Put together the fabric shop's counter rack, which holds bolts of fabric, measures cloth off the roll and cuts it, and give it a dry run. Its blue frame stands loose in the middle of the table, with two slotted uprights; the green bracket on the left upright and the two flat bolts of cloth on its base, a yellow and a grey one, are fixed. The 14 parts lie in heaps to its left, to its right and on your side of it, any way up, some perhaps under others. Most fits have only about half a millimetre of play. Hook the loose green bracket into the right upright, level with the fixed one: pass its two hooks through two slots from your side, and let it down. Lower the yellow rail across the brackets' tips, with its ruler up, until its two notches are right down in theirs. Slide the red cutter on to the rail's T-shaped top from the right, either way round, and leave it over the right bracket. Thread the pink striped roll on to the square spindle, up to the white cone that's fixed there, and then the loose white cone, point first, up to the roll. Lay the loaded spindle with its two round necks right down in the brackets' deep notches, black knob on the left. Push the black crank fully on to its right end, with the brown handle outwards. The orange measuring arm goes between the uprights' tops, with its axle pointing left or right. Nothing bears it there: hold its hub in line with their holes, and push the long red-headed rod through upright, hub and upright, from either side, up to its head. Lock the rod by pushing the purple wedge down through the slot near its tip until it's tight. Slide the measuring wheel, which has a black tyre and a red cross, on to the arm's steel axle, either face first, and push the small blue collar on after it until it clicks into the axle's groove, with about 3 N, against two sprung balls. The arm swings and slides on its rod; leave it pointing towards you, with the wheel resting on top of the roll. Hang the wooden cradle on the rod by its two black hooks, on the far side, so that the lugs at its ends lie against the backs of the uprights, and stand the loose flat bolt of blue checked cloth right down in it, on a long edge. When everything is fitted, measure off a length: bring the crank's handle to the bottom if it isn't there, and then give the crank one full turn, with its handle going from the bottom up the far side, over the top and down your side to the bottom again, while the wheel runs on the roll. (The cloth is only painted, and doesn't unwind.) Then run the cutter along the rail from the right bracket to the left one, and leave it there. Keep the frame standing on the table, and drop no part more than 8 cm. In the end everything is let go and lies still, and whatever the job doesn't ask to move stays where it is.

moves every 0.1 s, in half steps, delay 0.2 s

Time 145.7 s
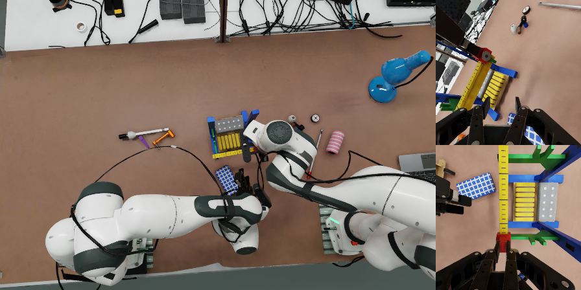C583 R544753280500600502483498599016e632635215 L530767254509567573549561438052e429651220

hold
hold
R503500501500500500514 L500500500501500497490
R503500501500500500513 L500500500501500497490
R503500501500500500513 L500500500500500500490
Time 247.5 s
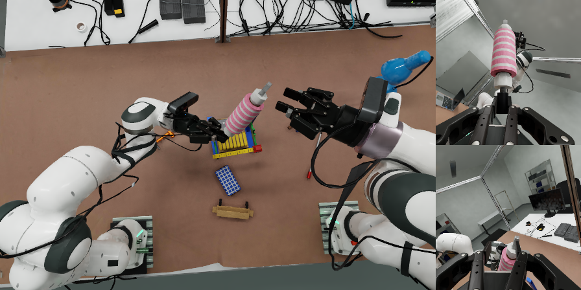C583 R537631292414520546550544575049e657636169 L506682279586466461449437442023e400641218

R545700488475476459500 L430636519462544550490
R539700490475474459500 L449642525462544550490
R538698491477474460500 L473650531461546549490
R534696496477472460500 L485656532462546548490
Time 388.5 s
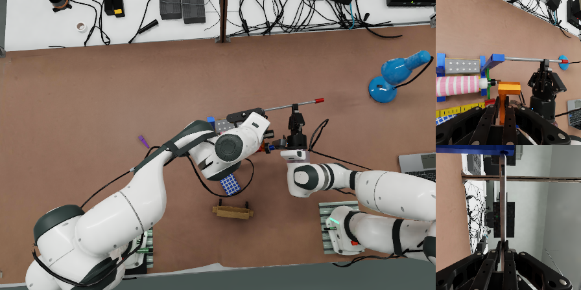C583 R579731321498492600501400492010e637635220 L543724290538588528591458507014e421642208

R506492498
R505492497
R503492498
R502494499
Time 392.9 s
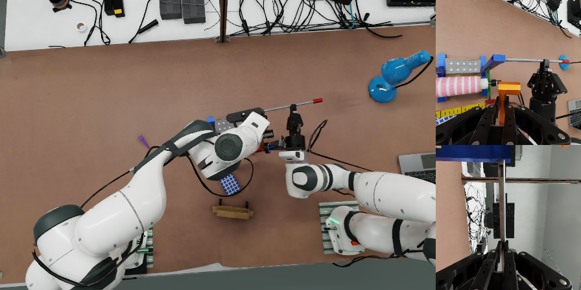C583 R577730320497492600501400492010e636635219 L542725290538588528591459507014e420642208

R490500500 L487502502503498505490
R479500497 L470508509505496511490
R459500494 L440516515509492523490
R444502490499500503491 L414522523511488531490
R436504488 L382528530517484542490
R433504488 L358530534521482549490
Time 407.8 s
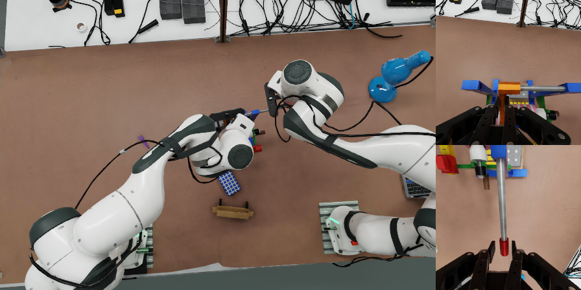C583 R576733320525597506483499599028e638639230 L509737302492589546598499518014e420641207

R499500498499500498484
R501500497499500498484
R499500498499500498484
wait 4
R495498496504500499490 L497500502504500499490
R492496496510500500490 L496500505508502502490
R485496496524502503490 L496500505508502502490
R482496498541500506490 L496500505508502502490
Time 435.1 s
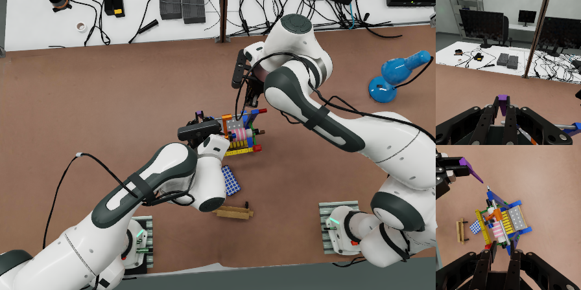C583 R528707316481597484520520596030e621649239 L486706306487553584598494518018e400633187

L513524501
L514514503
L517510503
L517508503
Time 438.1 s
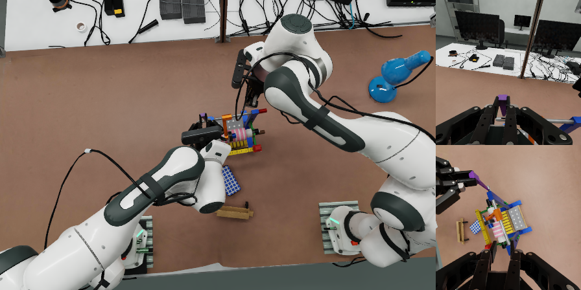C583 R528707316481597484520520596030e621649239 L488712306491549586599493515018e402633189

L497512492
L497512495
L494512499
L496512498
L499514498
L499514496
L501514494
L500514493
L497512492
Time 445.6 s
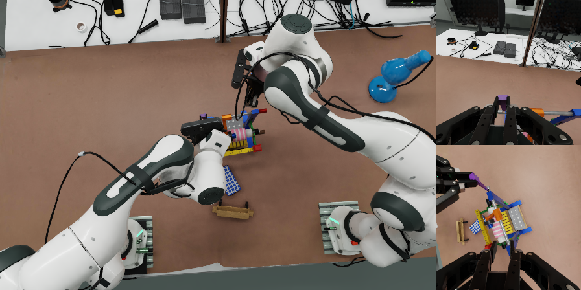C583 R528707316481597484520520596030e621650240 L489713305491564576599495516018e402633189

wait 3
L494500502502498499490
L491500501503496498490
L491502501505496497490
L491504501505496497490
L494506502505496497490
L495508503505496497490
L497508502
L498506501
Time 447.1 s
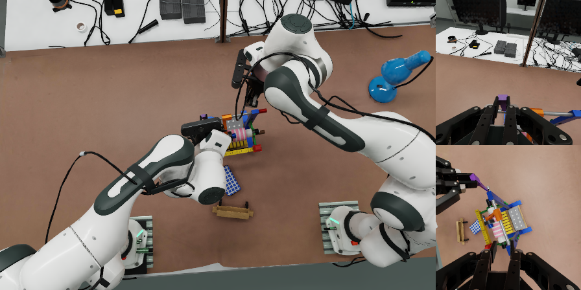C583 R528707316481597484520520596030e621650240 L489713305491564576598494517018e402633190

L490504500
L488504501
L489504502
L492504506
L493504505
L496504505
L498504504
L498504501
L499504498
L498504497
L495504496
L493504497
L490504500
L489504502
L491504504
L492504506
L495504506
L497504507
L498504504
L499504503
L497506502
L495510503
L495510503
L497512502
L497512502
L497512502
L497512502
L497512502
L497510502
hold
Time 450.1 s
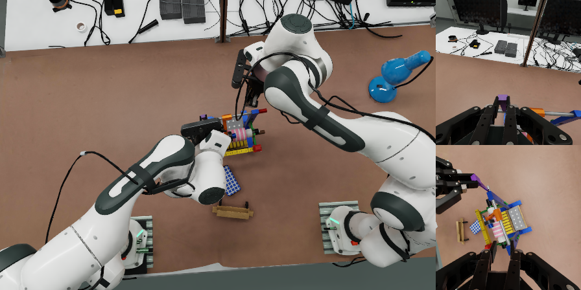C583 R528707316481597484520520596030e621650240 L488715305490564576598494518018e402633190

L498496501
L498492501
L498492501
L497492499
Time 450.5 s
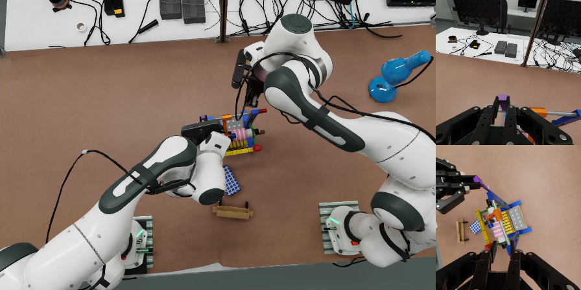C583 R528707316481597484520520596030e621650240 L488717305490563577598493518018e403633190

L496492501
L497492499
L497492499
L497494499
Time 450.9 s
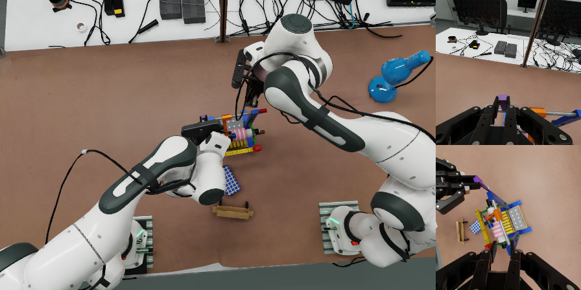C583 R528707316481597484520520596030e621650240 L488717305491563577598493518018e403633190

L497494499
L496496501
L497498499
L497502499
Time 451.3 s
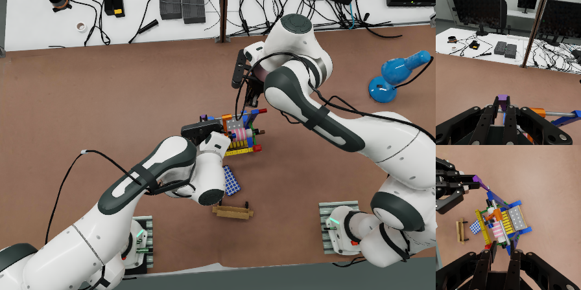C583 R528707316481597484520520596030e621650240 L488716305491562578598493518018e403633190

L499504498
L499504498
L499504498
L499504498
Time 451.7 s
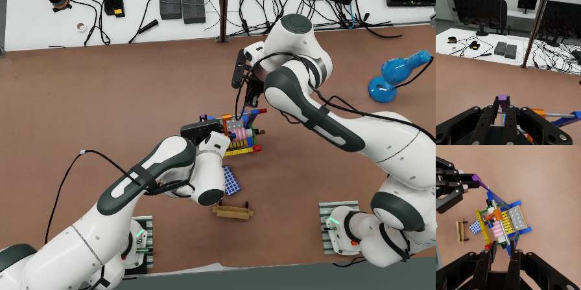C583 R528707316481597484520520596030e621650240 L488715305491562578598492518018e402633190

L499504498
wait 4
L500506500
L502512499
L503518501500502500490
L504526499
L504532499501502497490
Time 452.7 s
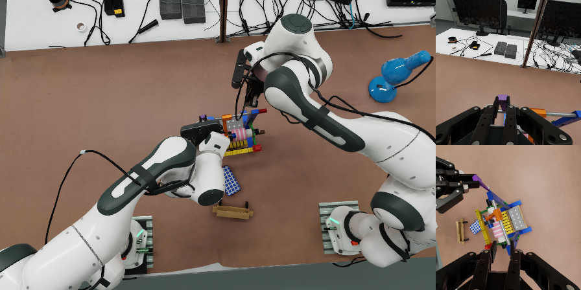C583 R528707316481597484520520596030e621650240 L488716305491562578598493517018e402633190

L504538499
L504544499
L506548498497502495490
L506550498497502495490
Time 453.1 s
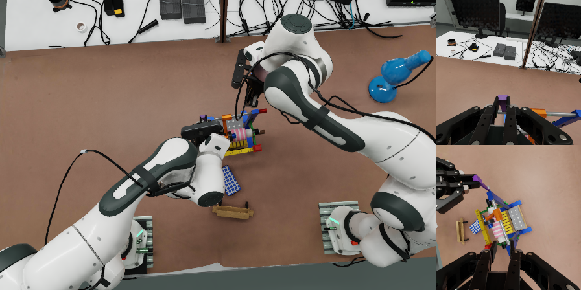C583 R528707316481597484520520596030e621650240 L488716305491560579599493516018e402633190

L505552497494500495490
L505552494494500495490
L505550494492500496490
L506536498
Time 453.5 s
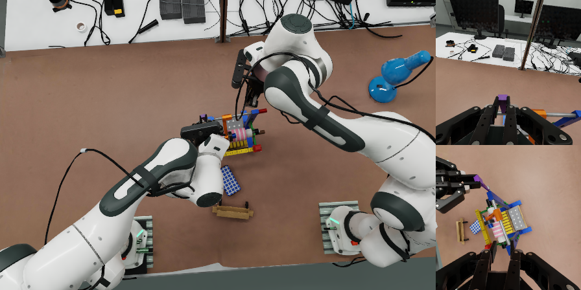C583 R528707316481597484520520596030e621650240 L488717305493559580599492515018e402633190

L506526501
L504522499
L503520501
L503518501
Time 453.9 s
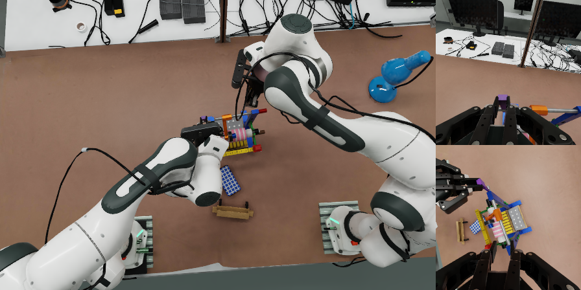C583 R528707316481597484520520596030e621650240 L489720305494561579599492514018e403633191

L503514501
L503510501
L503510501
L503510501
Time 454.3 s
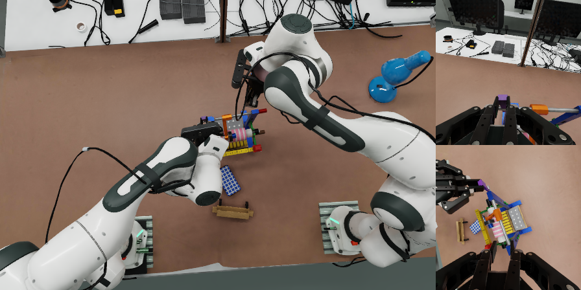C583 R528707316481597484520520596030e621650240 L489721305494561579599491515018e403633191

L503510501
L503510501
L503510501
L503510501
L503510501
L503510501
L503510501
L503510501498498501534
L503510501498498501534
L503510501498498501534
L503500501500500500523
L504484502502500499510
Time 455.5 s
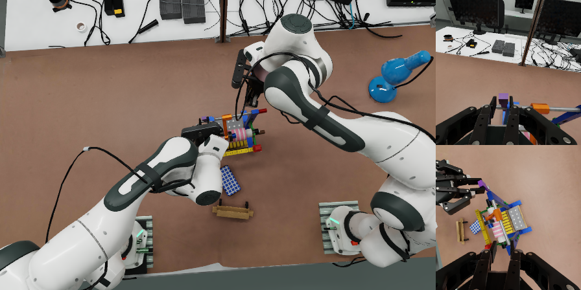C583 R528707316481597484520520596030e621650240 L488723305493562578599492515035e404633192

L505472504
L505470504
L503476501
L498484497
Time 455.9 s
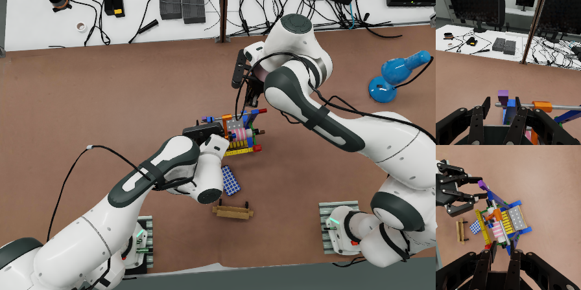C583 R528707316481597484520520596030e621650240 L489725305493562578598492516051e405634193

L494492495
L494496495
L494502495
L492488481
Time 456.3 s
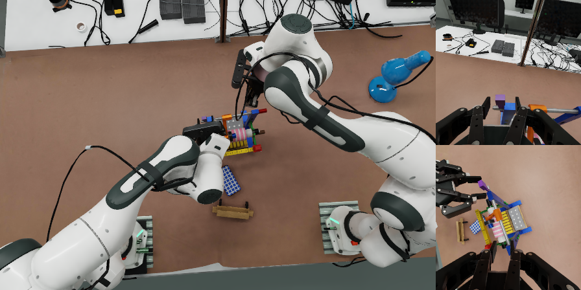C583 R528707316481597484520520596030e621650239 L490722305494561579598490515051e404634192

L493474466501502502500
L495458440499502503500
L498448419499504503500
L506478392495518513500
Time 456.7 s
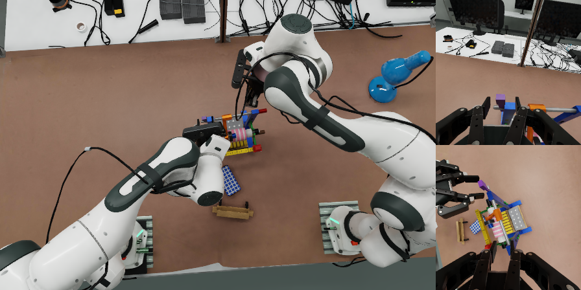C583 R528707316481597484520520596030e621650239 L490720304494561579598491515051e403633191

L513512374493532525500
L519556358489548537500
L524586350486558543500
L530600346484564547500
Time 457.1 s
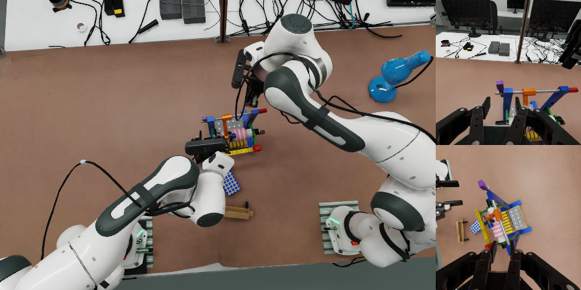C583 R528707316481597484520520596030e621650239 L493716289497562579600499504051e398632183

L535604345481566547500
L537600349481566547500
L540598349481566547500
L541596351481568547500
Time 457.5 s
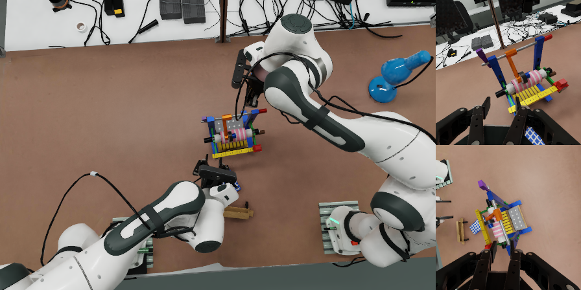C583 R528707316481597484520520596030e621650239 L498731266505567574593523472051e396632179

L545598350482568548500
L550604350481568550500
L554610349480568548500
L556616348478566549500
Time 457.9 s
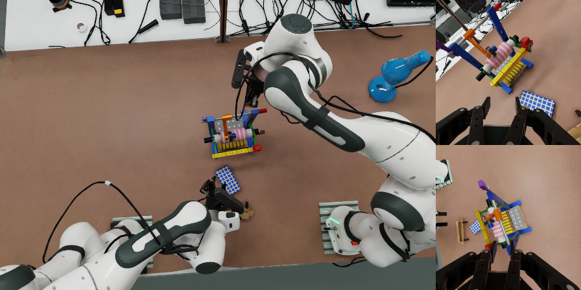C583 R528707316481597484520520596030e621650239 L502743243511575566570541441051e397632178

L559618348478566549500
L561614352478564549500
L564608357480562548500
L559596377481552542500
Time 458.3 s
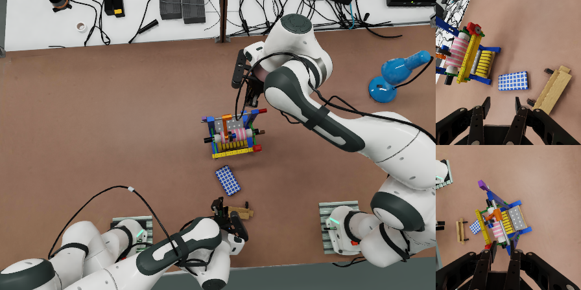C583 R528707316481597484520520596030e621650239 L507758221512582556533550420051e404633180

L554586395484544537500
L545576428486530529500
L538570452488522521500
L530562480492510513500
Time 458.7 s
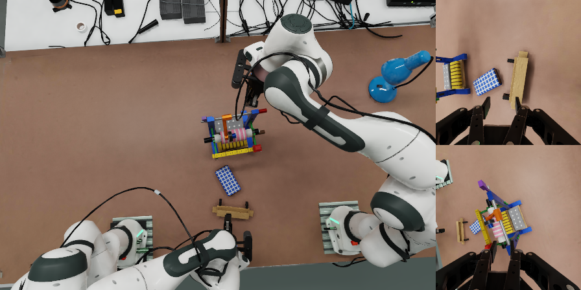C583 R528707316481597484520520596030e621650239 L512769204510587548501548412051e416636184

L524558500493504507500
L523540506
L524526510
L524516510
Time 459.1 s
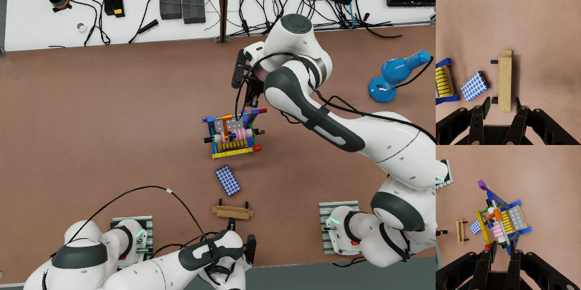C583 R528707316481597484520520596030e621650239 L514778198505590543489544411051e424639188

L523510509
L523510509
L519510506
L514512503
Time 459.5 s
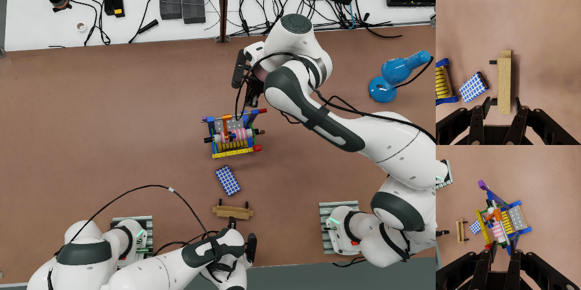C583 R528707316481597484520520596030e621650239 L515779199505590543489543411051e426640189

L507510500
L503506498
hold
hold
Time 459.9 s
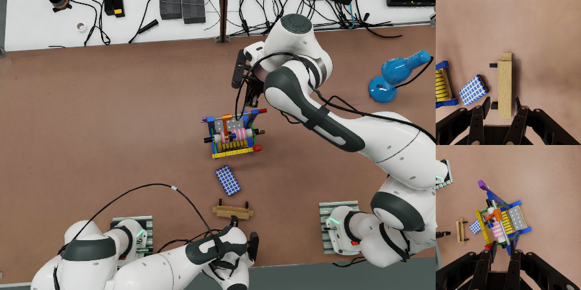C583 R528707316481597484520520596030e621650239 L517781200505590543488543410051e428641190

L499494498
L497494499
L497494499
L497494499
L497494499
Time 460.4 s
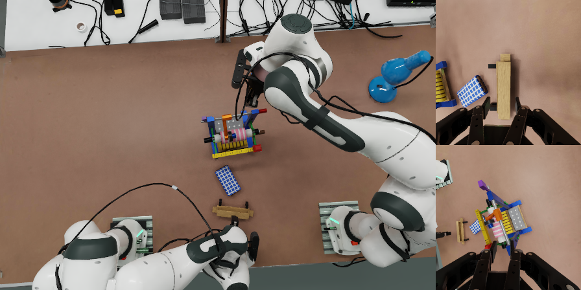C583 R528707316481597484520520596030e621650239 L517781200505591542489542410051e429641191

L497496499
L497496499
L497496499
L497512507
L499530513
L499550520
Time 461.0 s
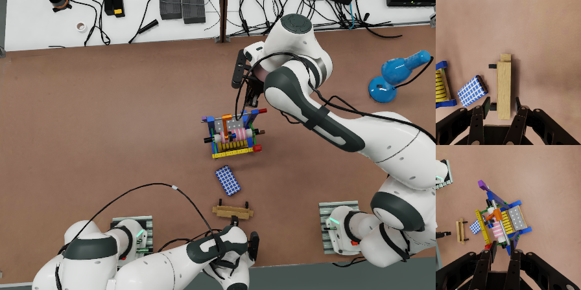C583 R528707316481597484520520596030e621650239 L517781200505590542489543410051e429641191

L498570526497498502500
L498578526493498505500
L500578522493498505500
L504568517495498503500
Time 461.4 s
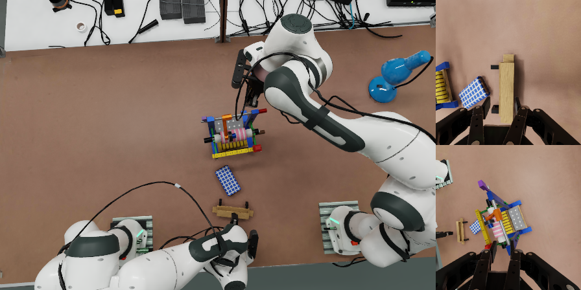C583 R528707316481597484520520596030e621650239 L517784203507589544489545411051e431642192

L509554513
L511544509
L511536509
L511530505
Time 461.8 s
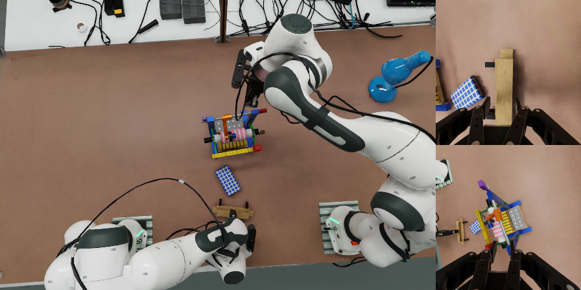C583 R528707316481597484520520596030e621650239 L516792205506590543489543411051e435645195

L509524503
L508522502
L507520503
L507520503
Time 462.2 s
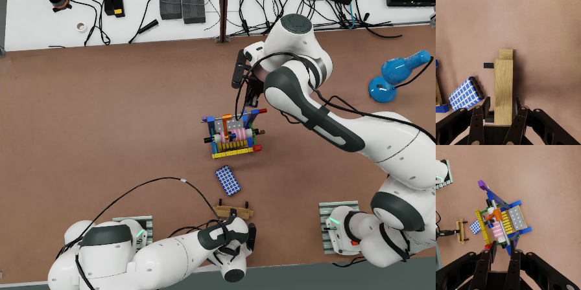C583 R528707316481597484520520596030e621650239 L517793206506590543489543410051e436646196

L507520503
L506520501
L504516499
L503510498
hold
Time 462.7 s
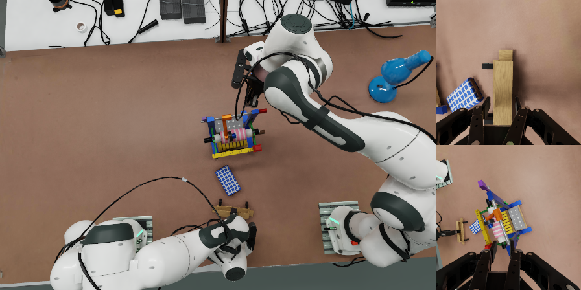C583 R528707316481597484520520596030e621650239 L517795206505590542489543410051e438647197

L502496499
L500492500
L498492501
L497494499
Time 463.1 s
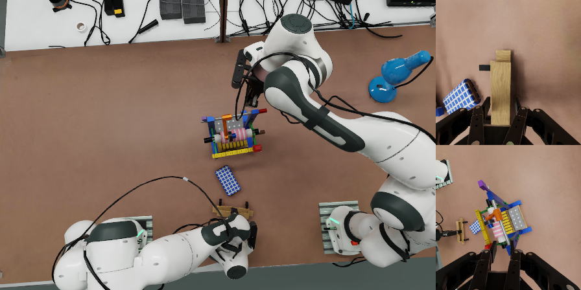C583 R528707316481597484520520596030e621650239 L518797206505591541489542410051e439649197

L496494501
L496494501
L497494502
L495494503
L495494503
R500500500500500500521 L495494503500500500460
R500500500500500500521 L496494501500500500460
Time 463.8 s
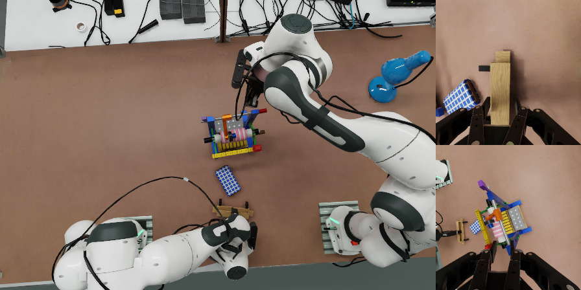C583 R528707316481597484520520596030e621650239 L518796206505591542489542410051e439649197

R500500500500500500520 L494496502500500500460
R500500500500500500508 L493498500500500500467
L494500499498500501467
L497500499498500501467
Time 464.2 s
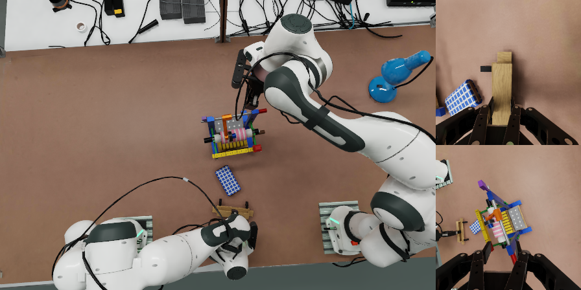C583 R528707316481597484520520596051e621650239 L519796206505591542490542410033e439648197

hold
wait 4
R497504485495508493500 L501486497
R494506470492516488500 L501470494
R490512446485528479500 L501440497499504503490
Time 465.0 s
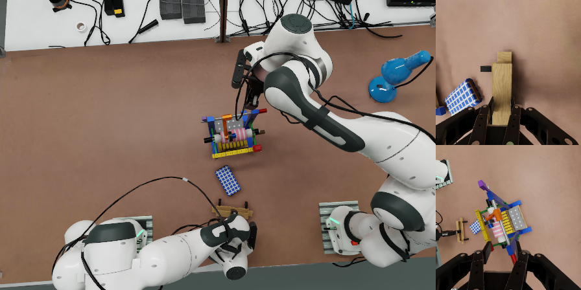C583 R528707316481597483521520596051e621650239 L518796206505591542489542410033e438648197

R484516431482536471500 L497416499503508505490
R482522410477548460500 L496402519512532518490
R478528397473556453500 L492398537523552530490
R475530389471562450500 L492400552529568543490
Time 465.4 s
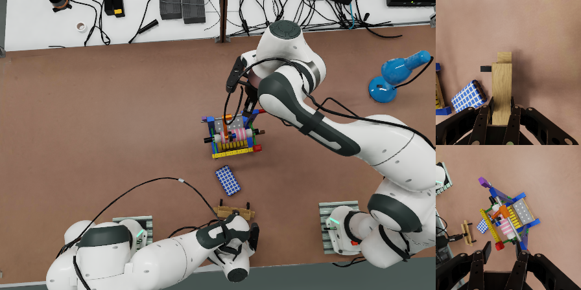C583 R527708307489597477537525589051e618651239 L520789207506591542486542411033e435645195

R474532387469566448500 L492404556531574549490
R474532387467568448500 L495406559531576556490
R471530384465568449500 L501406565531578559490
R468526379463570453500 L506402569531578563490
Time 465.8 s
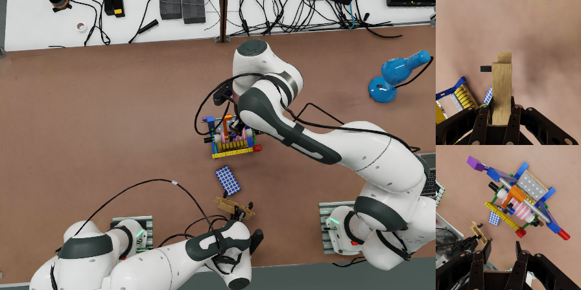C583 R524713289506593465570521568051e611656239 L519774214505585552450547428033e427640191

R467524377463570453500 L515398572531576563490
R471518387466564458500 L518406565528568558490
R475514393468558461500 L518416558523560555490
R484512409471548469500 L517432546519546545490
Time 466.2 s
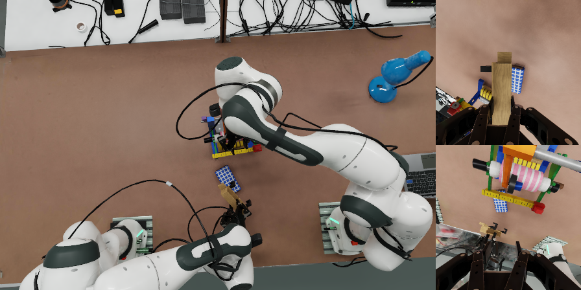C583 R520718271515583446593507536051e605662240 L518760224502578563414534461033e421638189

R492512418476540475500 L515446540516536538490
R499518431483526485500 L516458530513528530490
R503522440488518493500 L516468523511522524490
R504512453493510500500 L516478516509514516490
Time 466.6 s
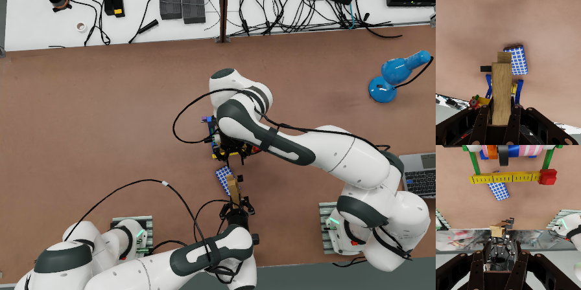C583 R517721260515575435599493515051e603663240 L518751230500574568403517482033e418637187

R504500463495508503500 L515484511507510510490
R504490473496508505500 L516488509505506507490
R503486479495508506500 L515490507505504504490
R502488482495508506500 L515490507505504504490
